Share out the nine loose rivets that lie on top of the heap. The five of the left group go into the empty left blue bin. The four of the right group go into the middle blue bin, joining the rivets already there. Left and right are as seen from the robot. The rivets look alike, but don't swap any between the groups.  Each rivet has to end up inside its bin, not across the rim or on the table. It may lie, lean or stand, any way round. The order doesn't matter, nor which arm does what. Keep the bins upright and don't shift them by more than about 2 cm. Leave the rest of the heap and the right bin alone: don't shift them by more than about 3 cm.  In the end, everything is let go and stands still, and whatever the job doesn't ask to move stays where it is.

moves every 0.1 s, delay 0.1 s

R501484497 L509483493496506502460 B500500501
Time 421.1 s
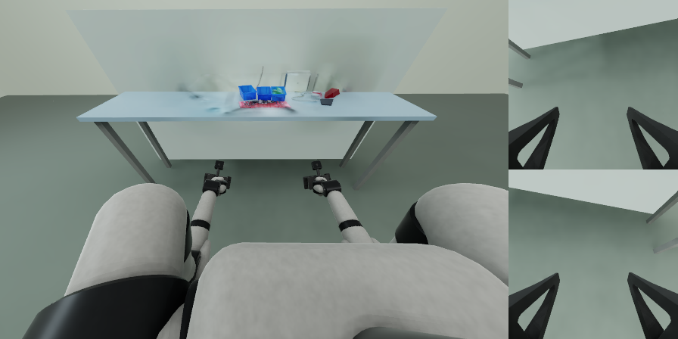C546 R587658382511566574598481503089e578604265 L451658383488566574598521497089e457604265

R502467494 L520465487493513504460
R503456495 L524455485492517505460
R504456494 L522458484491517506460
R506458493 L521459484490516506473
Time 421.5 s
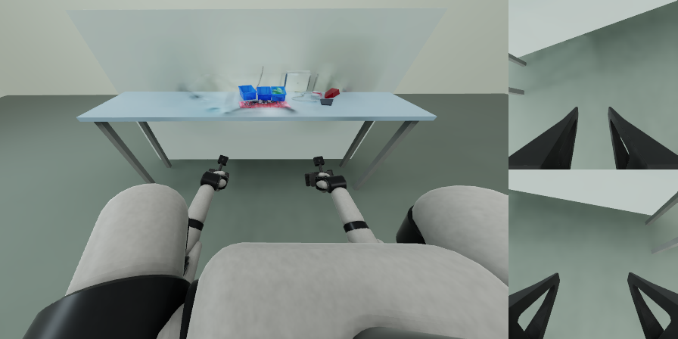C546 R586647380510567574598482503089e580604262 L458645378496572569595525480031e451602264

R505459492 L523456484491516506488
R505458493 L522455485491516506500
R504457494e502499499 L522456484491517506500
R503458494e502499501 L521456484491517506500
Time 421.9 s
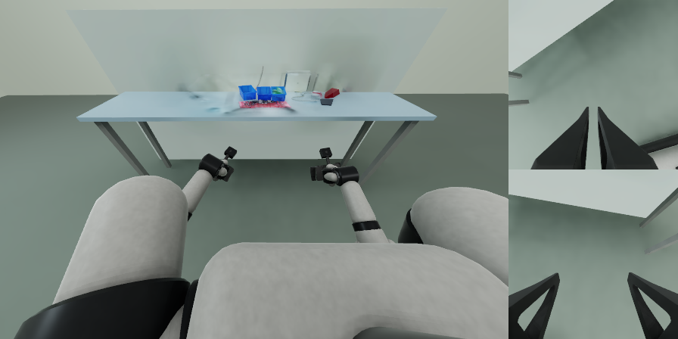C546 R588630376511567573598481503089e583604260 L468627370504582557584528453011e438590269

R503457494 L521454484491516506500
R501457494 L520454484491515506500
R502455494 L521453485491516506500
R502454495 L520453485491516506500
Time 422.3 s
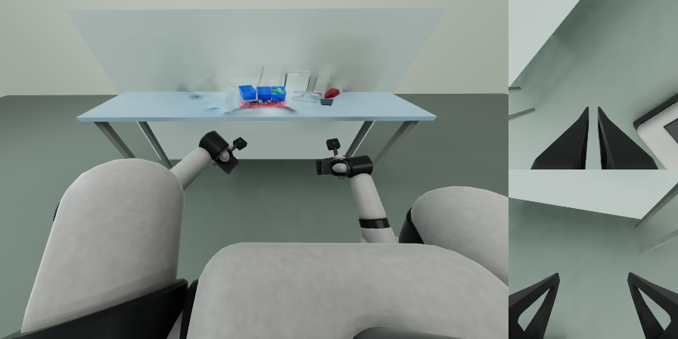C546 R589615372511568573598481502089e585602261 L478610363510589544568526432011e430571279

R502455494 L519452484492516506500
R502454495 L519452485492515506500
R502454494 L519453484491515506500e502420515
R502454494 L518452485492515507500e508415509
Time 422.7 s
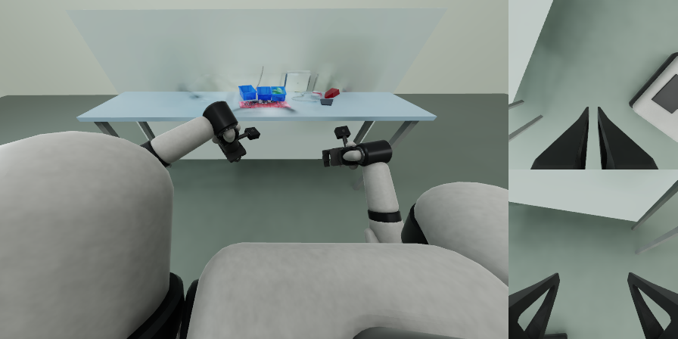C546 R590600369511568573598481502089e589599265 L488594355512595528549519415011e428546286

R501454494 L516448489494515507500
R507454494 L519448488493515506500
R508458494503499498500 L521450486493515506500
R503470495500501499500 L516465492497510503500
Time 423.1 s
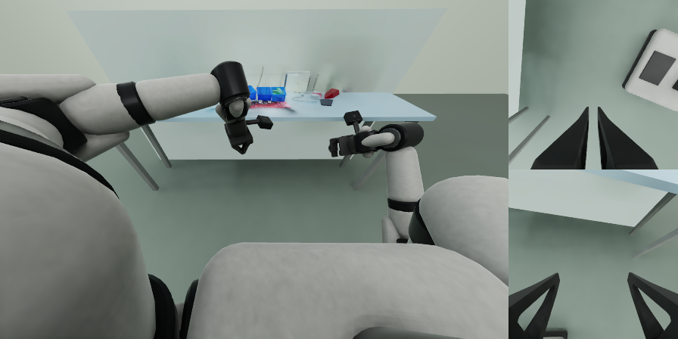C546 R592587366510566575598481503089e594593268 L494580348507599514529512405011e433521288

R500467494501500500500 L516462493496510503500e516444500
R500476496499501501500 L509477493496507503500e511455501
R501467495 L515464490495509504500
R503460494502499500500 L521456486493513504500
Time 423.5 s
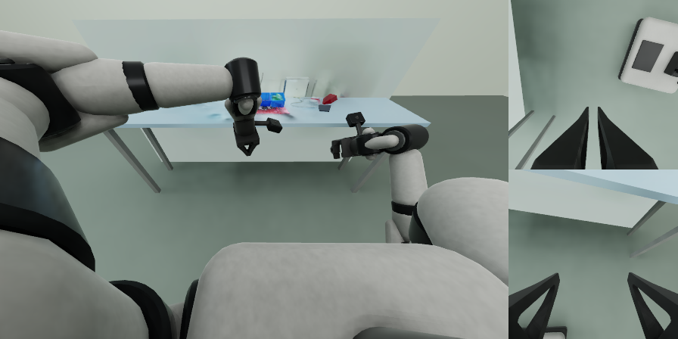C546 R592589364510567574598482504089e595594266 L498581345505600508518507402011e438513288

R501468495500501500500 L516466490495510503500
R502466495501500499500 L515464492496510503500
R499476495499501500500 L508478493496507503500
R499482498 L505485496498504502500
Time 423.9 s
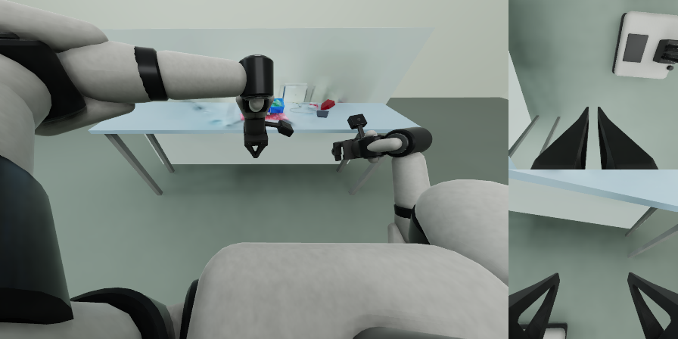C546 R592589362510566574598482504089e596596264 L504580341501600500504500400011e443510289

R500490500 L501492501
R499495500 L499498501
R500497500
R500497501
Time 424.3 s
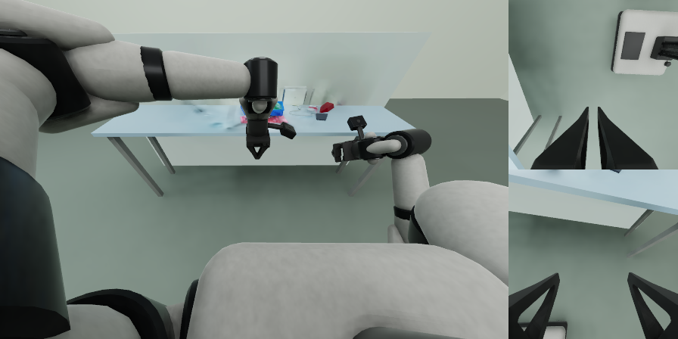C546 R592590362510567574598482503089e595595263 L505580341500600500503500400011e444509289

R500497501
R500497500
hold
R500498500
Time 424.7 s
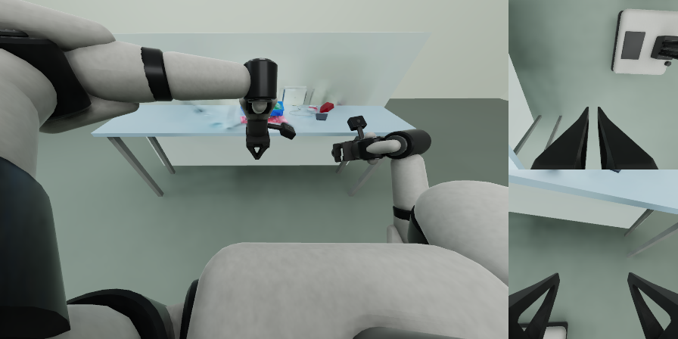C546 R592590362510566574598482503089e595596264 L505581341500600500503500400011e444509290

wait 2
B505500500
B510499500
B515499500
B518499500
B519499500
B519498500
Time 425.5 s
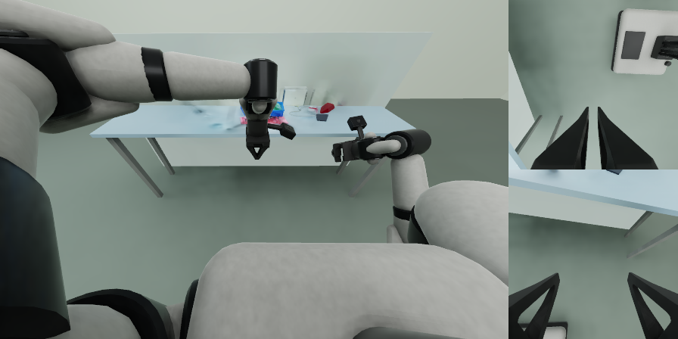C546 R592590362510566574598482503089e595596263 L505581341500600500503500400011e444509289

B519498500
B519498500
B519498500
B520499500
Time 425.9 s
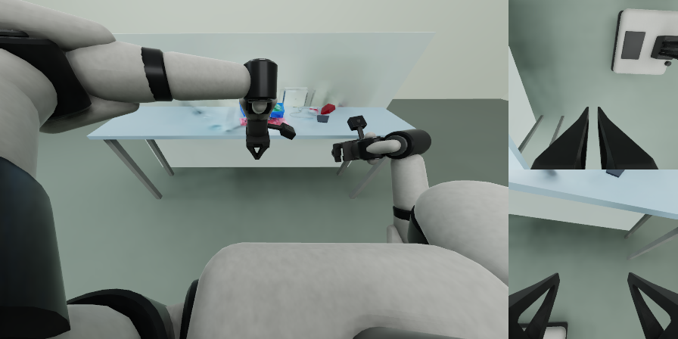C546 R592590362510566574598482503089e595596264 L505581341500600500503500400011e444509289

B520499500
B520499500
B519498500
B519498500
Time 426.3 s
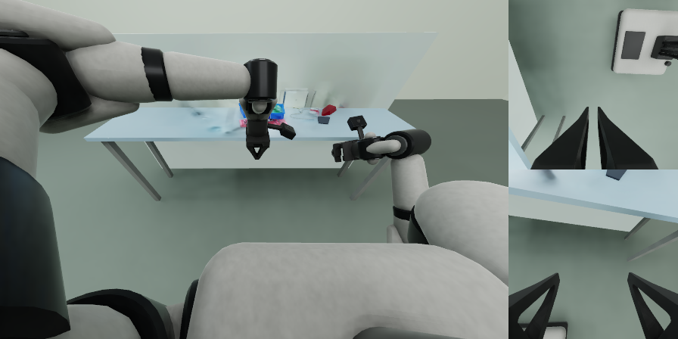C546 R592590362510566574598482503089e595596263 L505581341500600500503500400011e444509289

B519498500
B519498500
B519499500
B519499500
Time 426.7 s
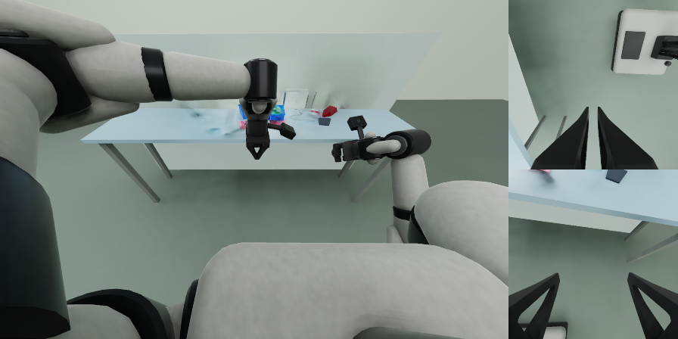C546 R592590362510566574598482503089e595596263 L505581341500600500503500400011e444509289

B519499500
B519498500
B519498500
B519498500
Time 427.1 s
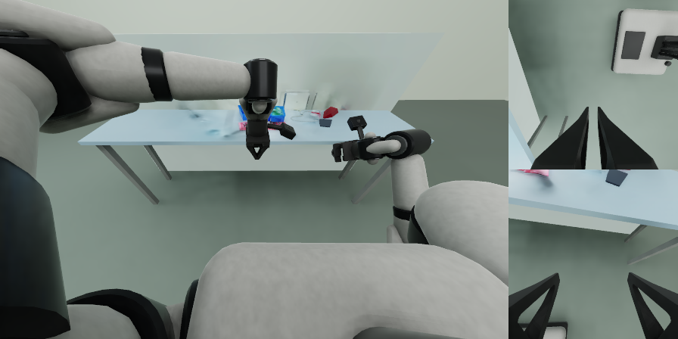C546 R592590362510566574598482503089e595596263 L505581341500600500503500400011e444509289

B519498500
B519498500
B519498500
B519499500
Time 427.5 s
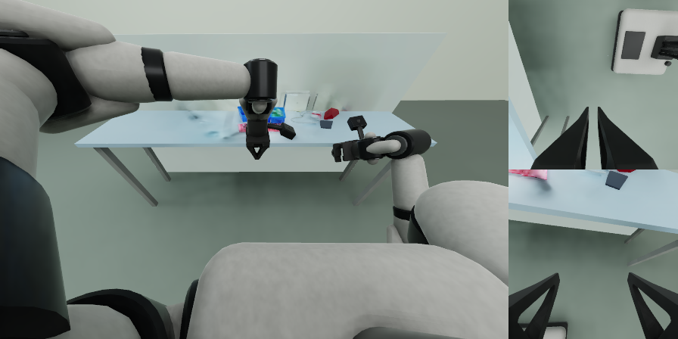C546 R592590362510566574598482503089e595596263 L505581341500600500503500400011e444509289

B519499500
B519499500
B519498500
B519498500
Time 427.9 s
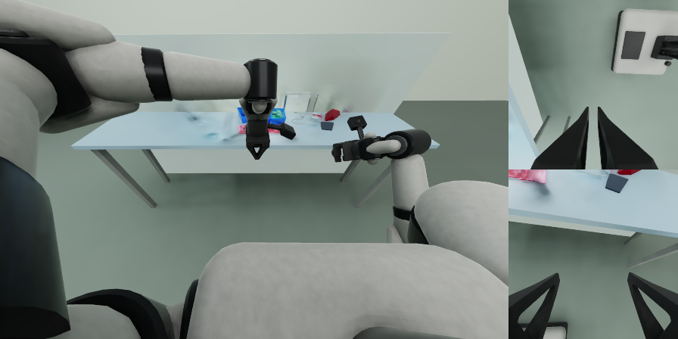C546 R592590362510566574598482503089e595596263 L505581341500600500503500400011e444509289

B520498500
B520498500
B520499500
B519499500
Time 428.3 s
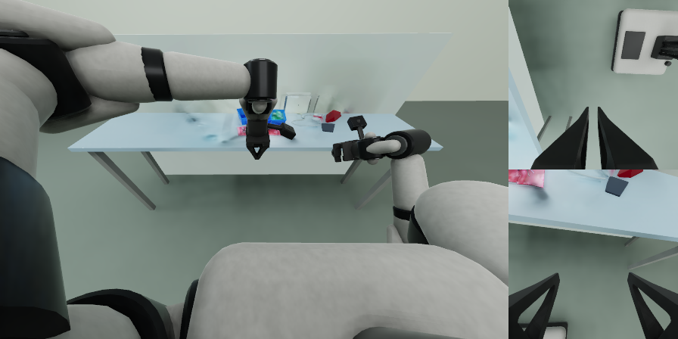C546 R592590362510566574598482503089e595596263 L505581341500600500503500400011e444509289

B519499501
B519498500
B519498500
B519498500
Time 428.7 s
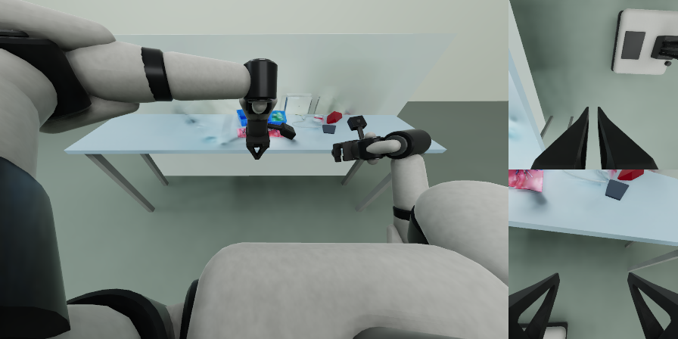C546 R592590362510566574598482503089e595596263 L505581341500600500503500400011e444509289

B519498500
B519498500
B519498500
B519499500
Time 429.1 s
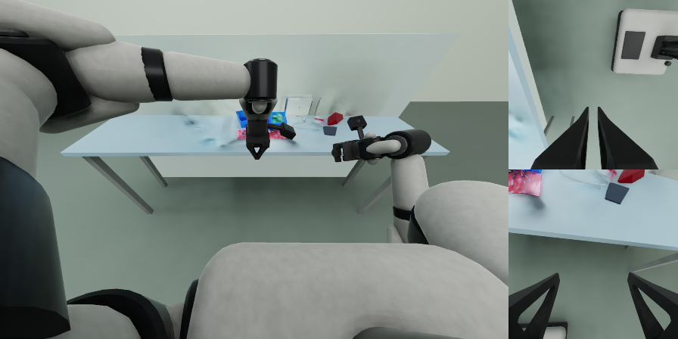C546 R592590362510566574598482503089e595596263 L505581341500600500503500400011e444509289

B519499500
B519499500
B519498500
B519498500
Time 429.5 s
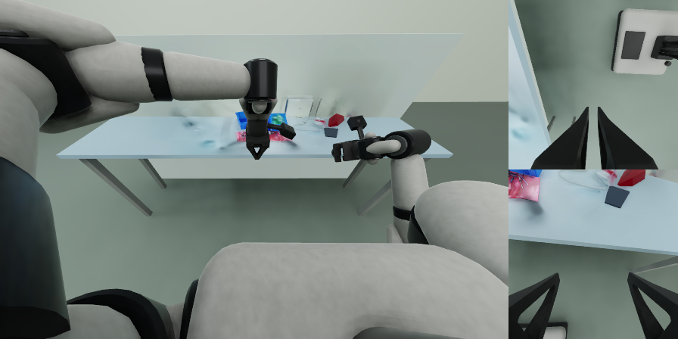C546 R592590362510566574598482503089e595596263 L505581341500600500503500400011e444509289

B519498500
B519498500
B519499500
B519499500
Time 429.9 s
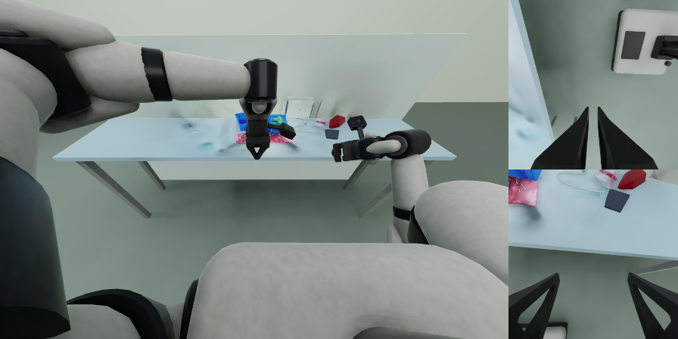C546 R592590362510566574598482503089e595596263 L505581341500600500503500400011e444509289

B519499500
B519498500
B520498500
B520498500
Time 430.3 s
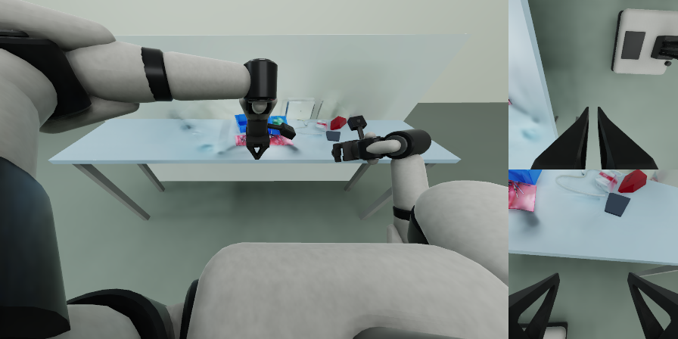C546 R592590362510566574598482503089e595596263 L505581341500600500503500400011e444509289

B520498500
B519498500
B519498500
B519499500
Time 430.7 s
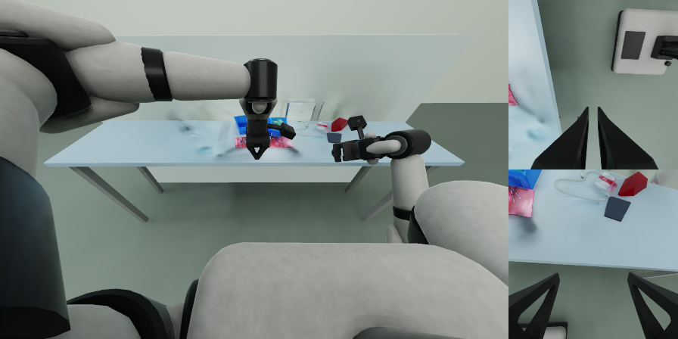C546 R592590362510566574598482503089e595596263 L505581341500600500503500400011e444509289

B519499500
B519499500
B519498500
B519498500
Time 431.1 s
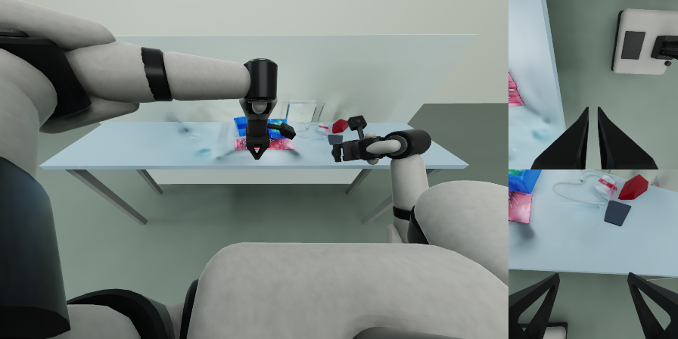C546 R592590362510566574598482503089e595596263 L505581341500600500503500400011e444509289

B519498500
B519498500
B519499500
B519499500
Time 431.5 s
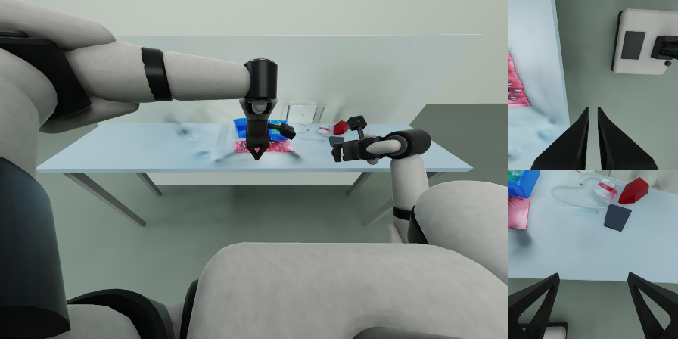C546 R592590362510566574598482503089e595596263 L505581341500600500503500400011e444509289

B519499500
B519498500
B519498500
B519498500
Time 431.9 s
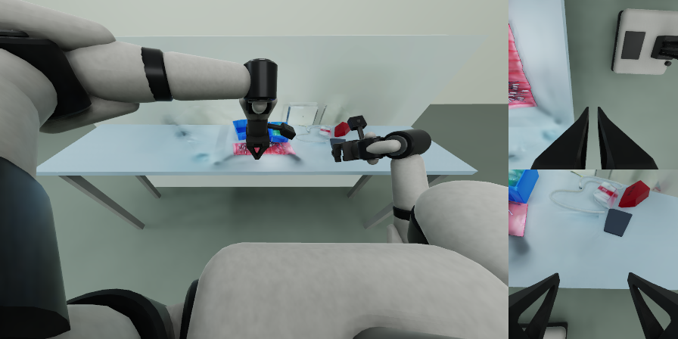C546 R592590362510566574598482503089e595596263 L505581341500600500503500400011e444509289

B519498500
B519498500
B519498500
B519499500
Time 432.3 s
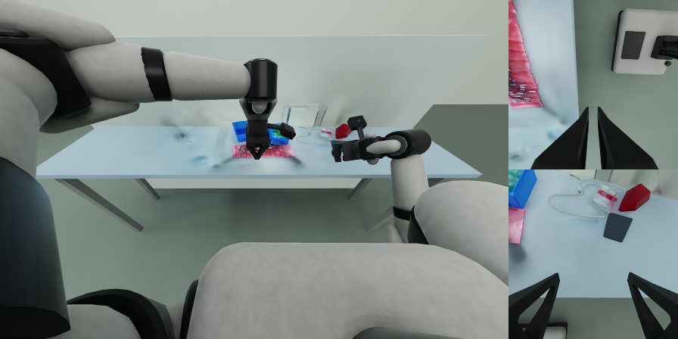C546 R592590362510566574598482503089e595596263 L505581341500600500503500400011e444509289

B519499500
B520499500
B520498500
B520498500
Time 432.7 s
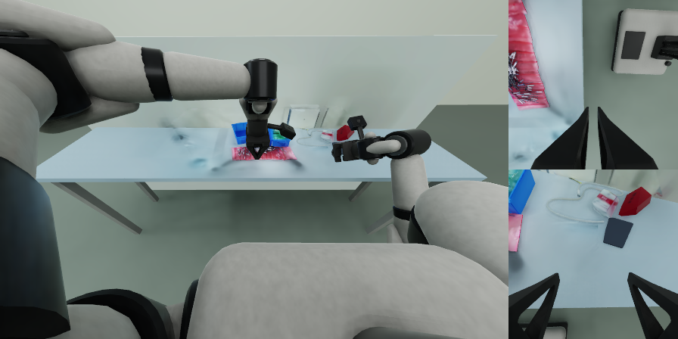C546 R592590362510566574598482503089e595596263 L505581341500600500503500400011e444509289

B519498500
B519498500
B519499500
B519499500
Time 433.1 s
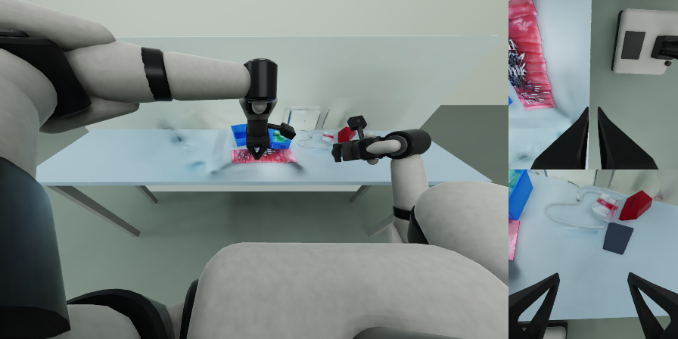C546 R592590362510566574598482503089e595596264 L505581341500600500503500400011e444509289

B519499500
B519498500
B519498500
B519498500
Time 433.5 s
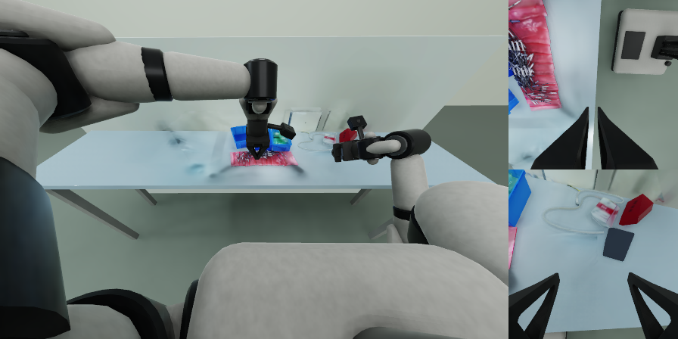C546 R592590362510566574598482503089e595596263 L505581341500600500503500400011e444509289

B519498500
B519498500
B519498500
B519499500
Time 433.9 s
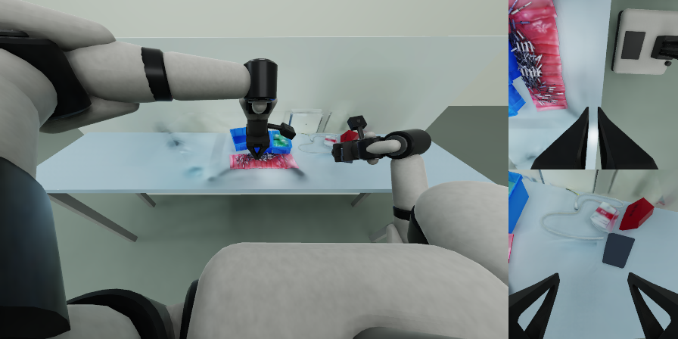C546 R592590362510566574598482503089e595596263 L505581341500600500503500400011e444509289

B519499500
B519499500
B519498500
B519498500
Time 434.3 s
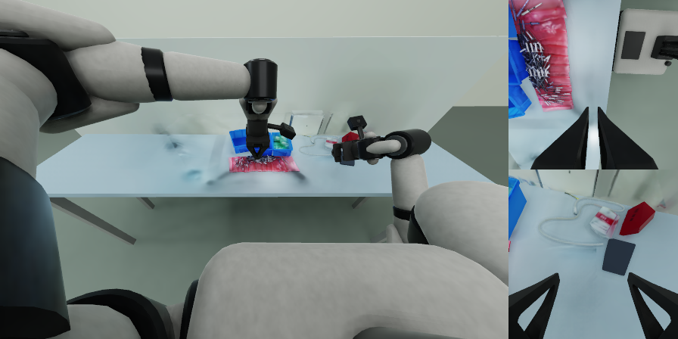C546 R592590362510566574598482503089e595596263 L505581341500600500503500400011e444509289

B519498500
B519498500
B519499500
B519499500
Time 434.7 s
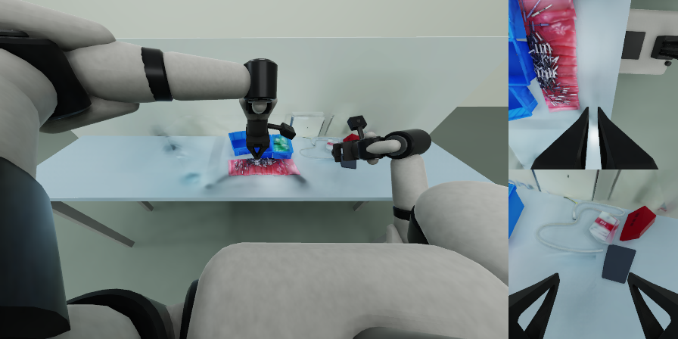C546 R592590362510566574598482503089e595596263 L505581341500600500503500400011e444509289

B519499500
B520498500
B520498500
B520498500
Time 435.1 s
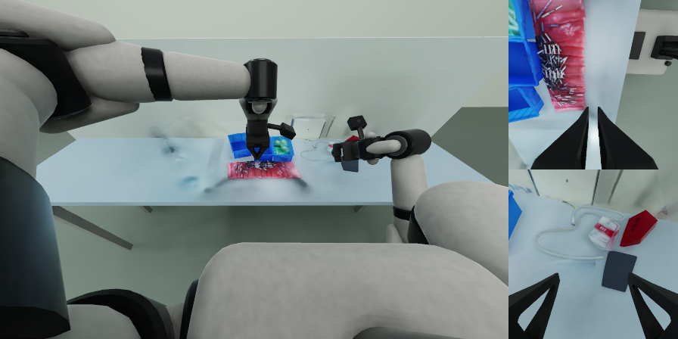C546 R592590362510566574598482503089e595596263 L505581341500600500503500400011e444509289

B519498500
B519498500
B519498500
B519499500
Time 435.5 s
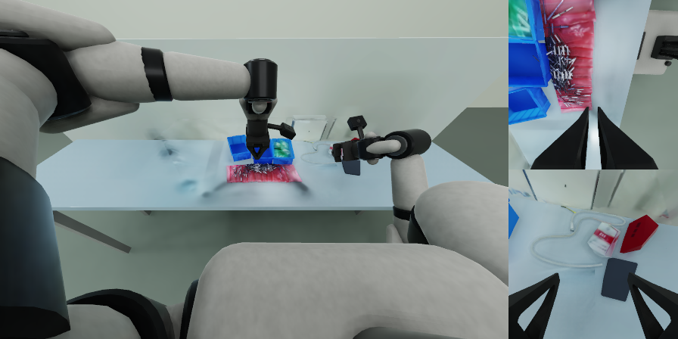C546 R592590362510566574598482503089e595596263 L505581341500600500503500400011e444509289

B519499500
B519499500
B519498500
B519498500
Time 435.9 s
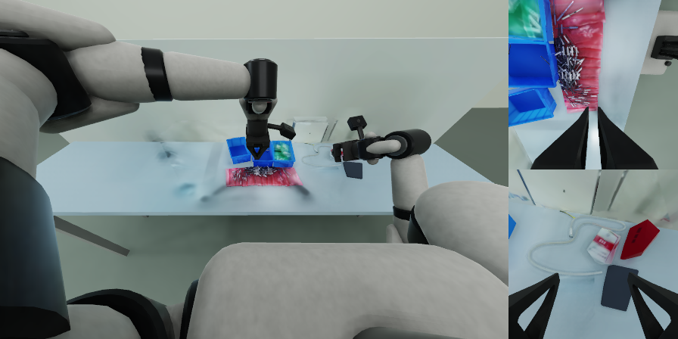C546 R592590362510566574598482503089e595596263 L505581341500600500503500400011e444509289

B519498500
B519498500
B519499500
B514499501
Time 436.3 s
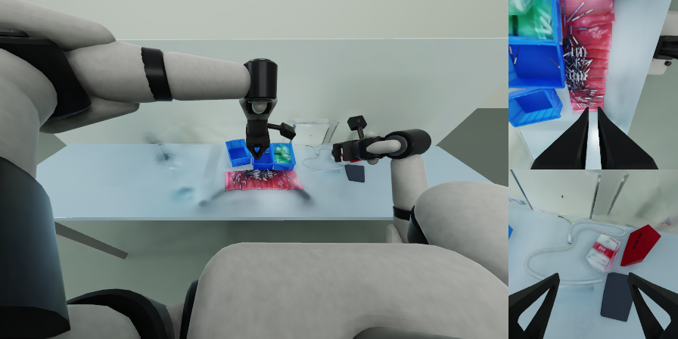C546 R592590362510566574598482503089e595596263 L505581341500600500503500400011e444509289

B509499500
hold
hold
hold
